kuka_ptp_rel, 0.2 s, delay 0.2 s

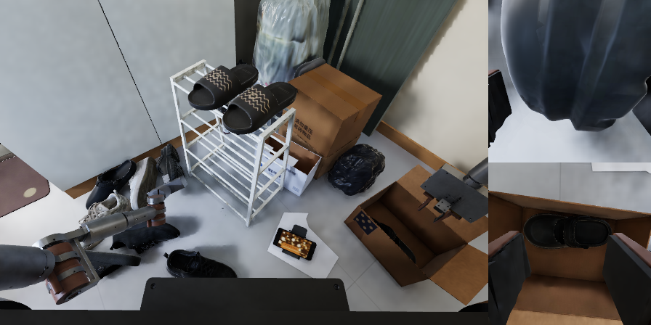R joints -80 5 57 -98 98 72 -110, 454 -567 324, -16 21 -97, 80 60 0, 43. L joints -103 -88 127 -41 46 34 -113, 713 332 59, 66 9 -75, 36 -91 22, 72. Torso joints 54. Base. Camera 153 -1 990, 59 1 -81, 0 -100 0

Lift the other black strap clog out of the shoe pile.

R: GRIP(44.1)
L: PTP_REL {A1 -0.58, A2 -0.17, A3 -0.05, A4 1.04, A5 0.50, A6 -0.41, A7 -0.48}
L: GRIP(71.7)
